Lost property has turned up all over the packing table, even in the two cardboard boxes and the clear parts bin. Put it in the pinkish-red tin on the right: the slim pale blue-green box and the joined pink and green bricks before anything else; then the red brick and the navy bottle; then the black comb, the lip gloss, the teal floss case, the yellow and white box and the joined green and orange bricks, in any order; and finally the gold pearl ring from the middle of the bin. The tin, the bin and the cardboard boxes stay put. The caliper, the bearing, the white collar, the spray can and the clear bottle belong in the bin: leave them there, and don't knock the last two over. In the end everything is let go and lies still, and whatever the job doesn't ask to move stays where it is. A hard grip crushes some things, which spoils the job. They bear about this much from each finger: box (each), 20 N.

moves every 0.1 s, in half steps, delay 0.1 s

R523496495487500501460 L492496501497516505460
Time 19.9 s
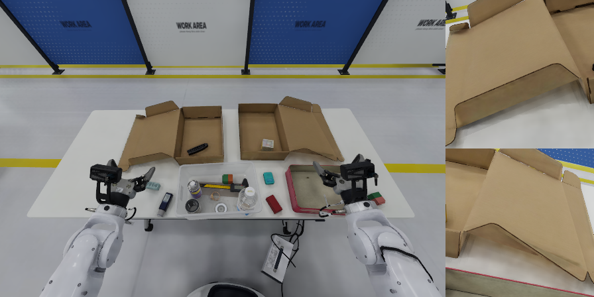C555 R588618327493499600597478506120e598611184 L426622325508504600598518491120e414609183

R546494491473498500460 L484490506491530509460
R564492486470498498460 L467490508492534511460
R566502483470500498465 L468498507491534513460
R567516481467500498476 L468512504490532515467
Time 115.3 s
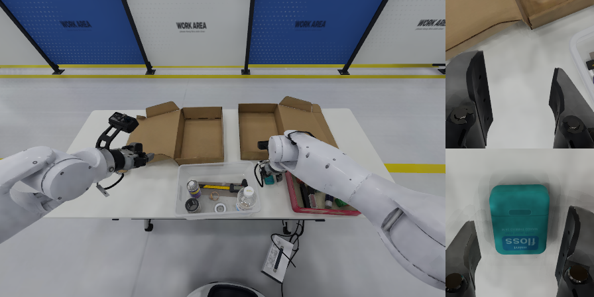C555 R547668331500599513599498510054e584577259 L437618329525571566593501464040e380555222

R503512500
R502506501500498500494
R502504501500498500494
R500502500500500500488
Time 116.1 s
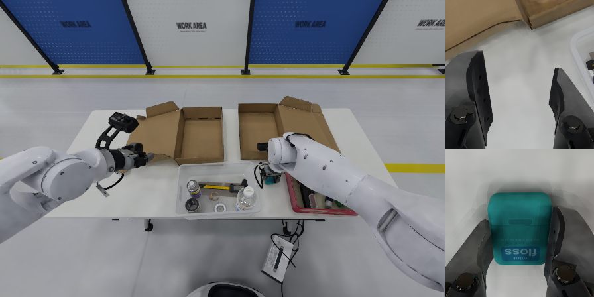C555 R547670331500599513599499511036e583578259 L437618329525571566593501464040e380555222

R500500500500500500488
R500500500500500500494
R507480500498502496494
R513460499495502494494
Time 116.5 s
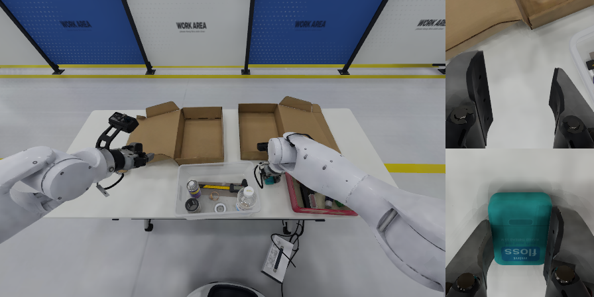C555 R547669330501599512599498510036e584576259 L437618329525571566593501464040e380555222

R525436503497502493504
R538426502497504493500
R556424501499504494500
R569426500500504497500
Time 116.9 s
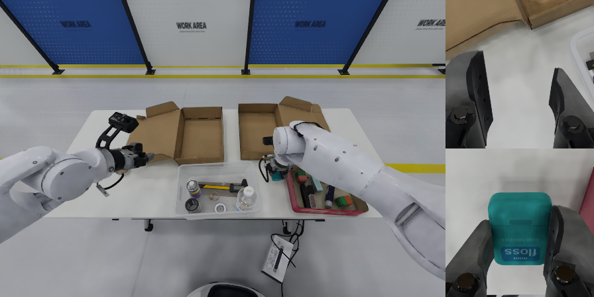C555 R554656330506599509599494508036e591571259 L437618329525571566593501464040e380555222

R577452496503504500500
R572476495505504503500
R543492494
R537506497502502504500
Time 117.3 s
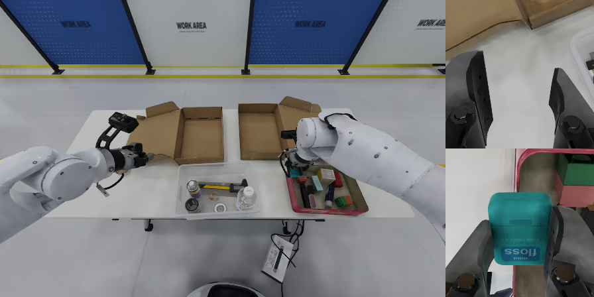C555 R569649329506599511600494504036e602567256 L437618329525571566593501464040e380555222

R537516497504502505500
R548520495504504505500
R531522495
R518522498
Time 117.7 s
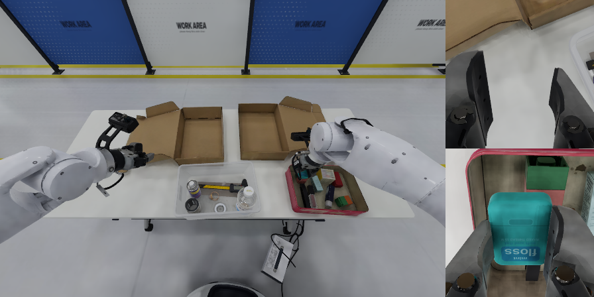C555 R576653329503599513600496504036e606568253 L437618329525571566593501464040e380555222

R514522498
R514516500
R510512500
R507512500
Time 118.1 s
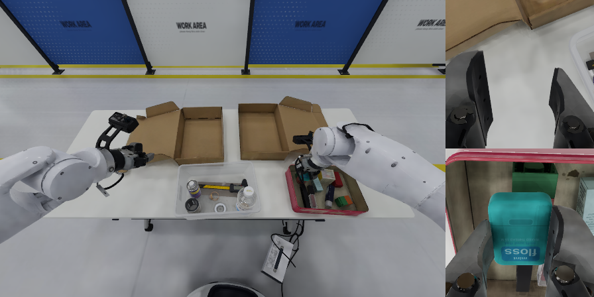C555 R578656329503599513600497504036e607569252 L437618329525571566593501464040e380555222

R503514500
R503514500
R500514500
R500508500500500503514
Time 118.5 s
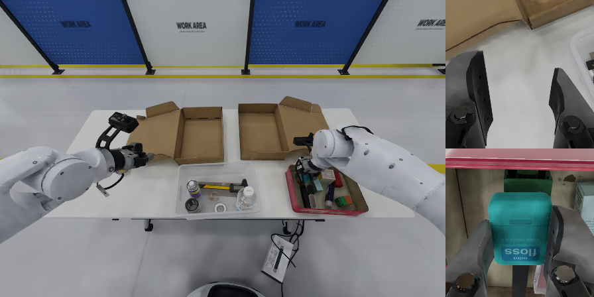C555 R579659329503599513600497504036e607570252 L437618329525571566593501464040e380555222

R498502499500500503510
R502498501502500501507
hold
hold
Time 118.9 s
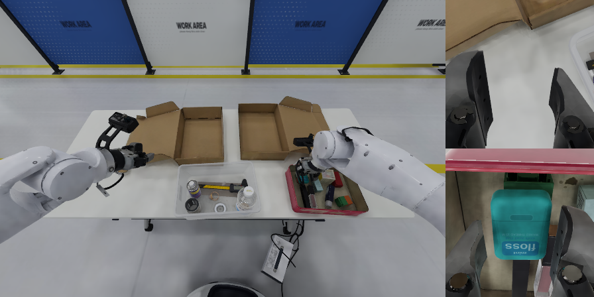C555 R579659329502599514600497504046e607570252 L437618329525571566593501464040e380555222

hold
R488472499
R477446498
R447430502500500500522
R426430501500500500522
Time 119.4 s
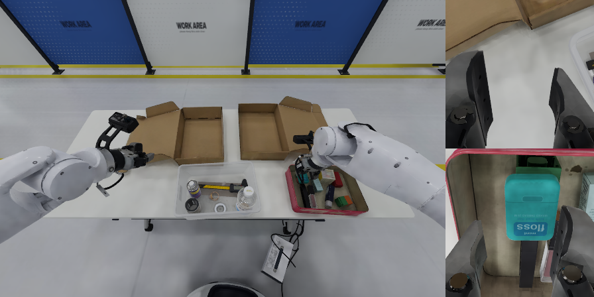C555 R575651328503599513600497502053e607568253 L437618329525571566593501464040e380555222

R417446500501494498514
R424462500501492496500
R445478498499494494500
R444482499502494494500
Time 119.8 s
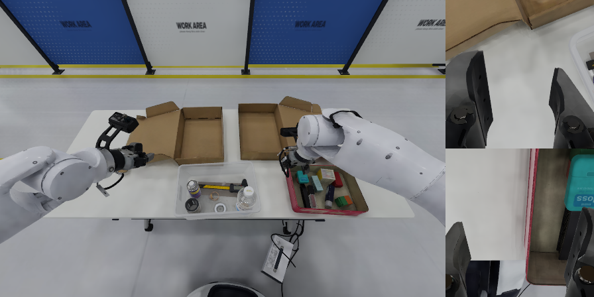C555 R560643328504599513600495506067e602564257 L437618329525571566593501464040e380555222

R438484498501494491500
R446488496502494494500
R448490497502494497500
R441492497503494495500e462482519
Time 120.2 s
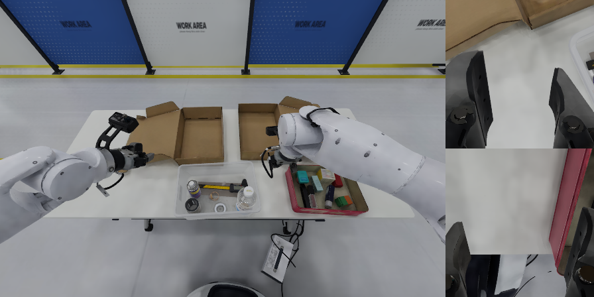C555 R550641327508599515599491508067e595563260 L437618329525571566593501464040e380555222

R443494497502494497500e464480519
R452496498503496495500
R443500497505496496500
R449500496504494501500
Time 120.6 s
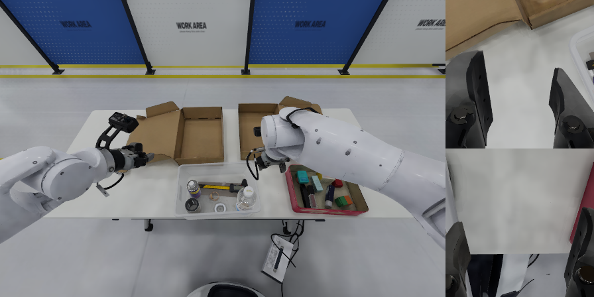C555 R537640326509598517599489512067e589561263 L437618329525571566593501464040e380555222

R450504494504496501500
R440506492506496502500
R443504491505496503500
R448508490507496505500
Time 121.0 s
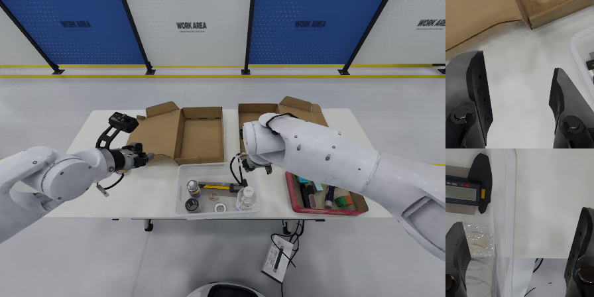C555 R527641325507598521598490514067e583563264 L437618329525571566593501464040e380555222

R438510490508496506500
R442510486505496506500
R443512487507496507500
R437516485510496510500
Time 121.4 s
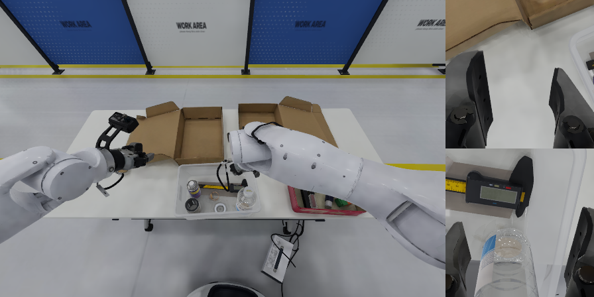C555 R517642324503596527599493515067e579566264 L437618329525571566593501464040e380555222

R447512482507496507500
R449514481504498505500
R441518483
R448518480500498503500
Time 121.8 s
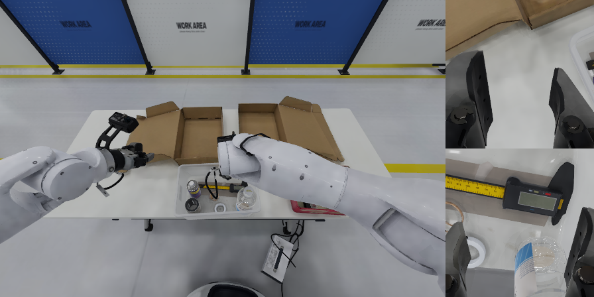C555 R505646320498595530599496517067e575571263 L437618329525571566593501464040e380555222

R458518483
R462520485
R456520479
R475512490
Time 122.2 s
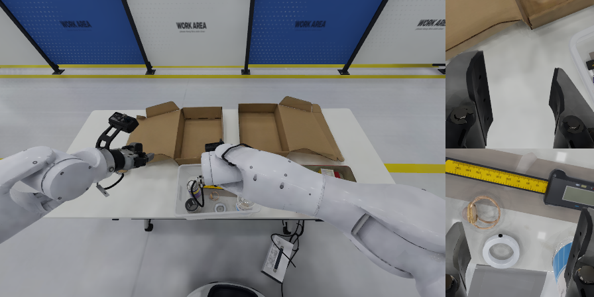C555 R497649317497595531598497517067e568575262 L437618329525571566593501464040e380555222

R481512489e483538483
R481512489e482544480
R476516478
R480512486
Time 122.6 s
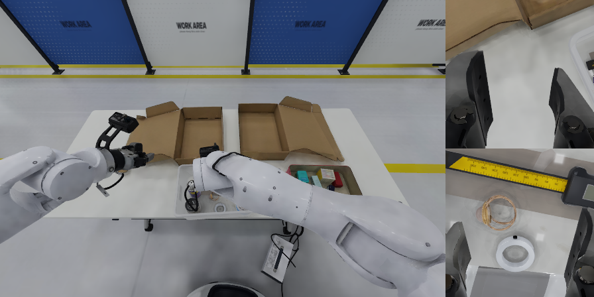C555 R493651315498595531598497517067e564580260 L437618329525571566593501464040e380555222

R486508492
R487508491
R489508492
R487508491
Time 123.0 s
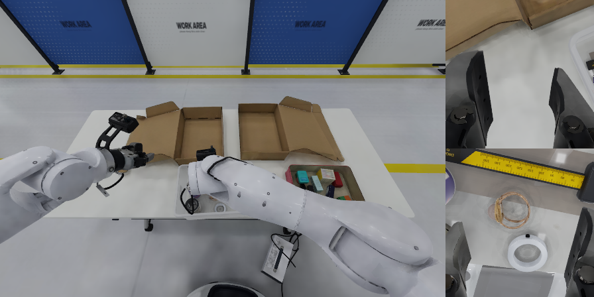C555 R491653313498595531598497517067e562582258 L437618329525571566593501464040e380555222

R490506493
R496504495
hold
hold
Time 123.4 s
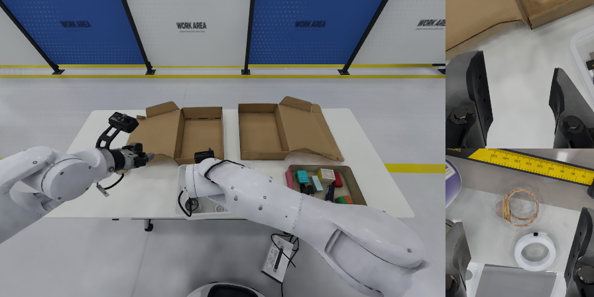C555 R489654312497595531598497517067e560584257 L437618329525571566593501464040e380555222

hold
R498522496497498500500
R499542492493494500500
R500544490493496500500
R501534496496498499500
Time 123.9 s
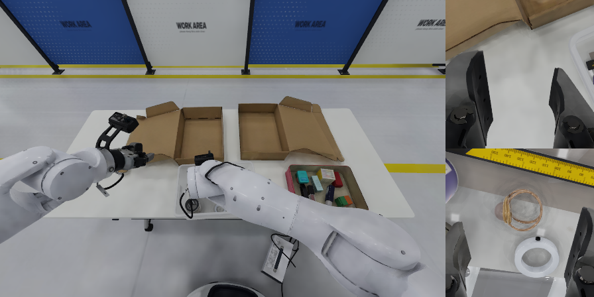C555 R490660311497596528598498520067e559586256 L437618329525571566593501464040e380555222

R500528497
R500524497e487520484
R498520499e487520484
R495516494
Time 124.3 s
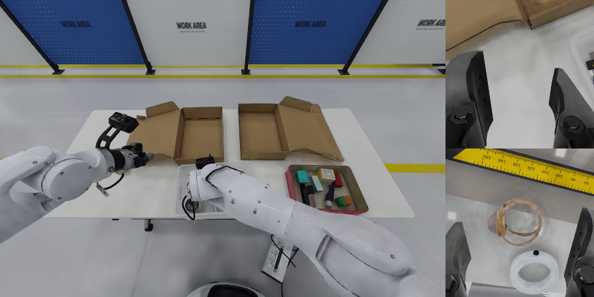C555 R489664311497596527598497520067e558589254 L437618329525571566593501464040e380555222

R498514499
R500514500
R500516500
R498512499
